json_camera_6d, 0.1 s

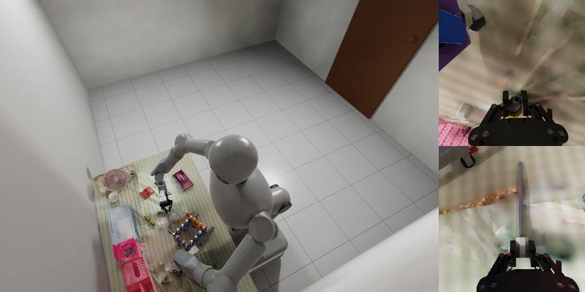R -359 451 1673, 19 97 18, -96 22 -16, 18. L -254 744 1454, -23 56 80, 70 66 -26, 17. Camera 1615, 0 -61 -79
{"right": {"position": [-0.359, 0.451, 1.673], "rotation": [0.192, 0.140, -0.971, -0.963, 0.219, -0.158], "gripper": 0.018}, "left": {"position": [-0.254, 0.744, 1.454], "rotation": [0.676, -0.499, 0.543, 0.701, 0.663, -0.263], "gripper": 0.017}}

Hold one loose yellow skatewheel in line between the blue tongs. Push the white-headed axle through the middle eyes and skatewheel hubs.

{"right": {"position": [-0.358, 0.447, 1.665], "rotation": [0.193, 0.139, -0.971, -0.962, 0.220, -0.160], "gripper": 0.000}, "left": {"position": [-0.250, 0.744, 1.452], "rotation": [0.676, -0.499, 0.543, 0.700, 0.664, -0.262], "gripper": 0.000}}
